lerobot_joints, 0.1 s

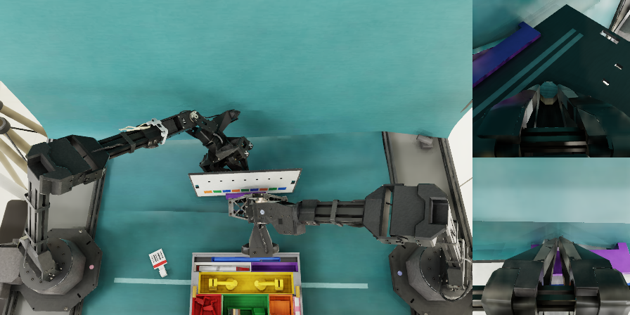R joints -13 30 8 -29 48 -88, 186 -28 17, 40 4 -92, -5 100 2, 0. L joints 44 30 0 -59 63 -5, 227 1 107, -45 -64 -62, 1 -70 71, 17. Camera -147 -4 1031, 42 3 -91, 2 -100 -2
{"right_j1.pos": -13.4, "right_j2.pos": 30.3, "right_j3.pos": 7.7, "right_j4.pos": -29.1, "right_j5.pos": 48.2, "right_j6.pos": -87.8, "right_grip.pos": 0, "left_j1.pos": 44.0, "left_j2.pos": 30.3, "left_j3.pos": 0.3, "left_j4.pos": -59.2, "left_j5.pos": 63.3, "left_j6.pos": -4.8, "left_grip.pos": 28}

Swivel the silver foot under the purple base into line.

{"right_j1.pos": -11.2, "right_j2.pos": 25.6, "right_j3.pos": 8.1, "right_j4.pos": -28.1, "right_j5.pos": 53.8, "right_j6.pos": -86.3, "right_grip.pos": 23, "left_j1.pos": 43.9, "left_j2.pos": 30.4, "left_j3.pos": 0.4, "left_j4.pos": -58.3, "left_j5.pos": 63.3, "left_j6.pos": -5.1, "left_grip.pos": 0}
